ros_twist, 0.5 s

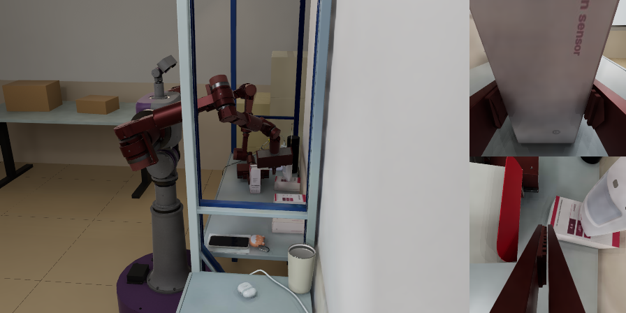R 515 69 108, 0 58 -81, 99 14 10, 0. L 424 86 45, 14 -99 -8, -99 -14 0, 47. Camera 516 -1775 854, -10 93 -34, 99 10 0

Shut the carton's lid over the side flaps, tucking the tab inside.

right_twist: {linear: {x: -0.011, y: -0.015, z: -0.033}, angular: {x: 0.06, y: 0.18, z: 0.01}}
right_gripper: {position: 0.000}
left_twist: {linear: {x: 0.000, y: 0.000, z: 0.000}, angular: {x: 0.00, y: 0.00, z: 0.00}}
left_gripper: {position: 0.044}
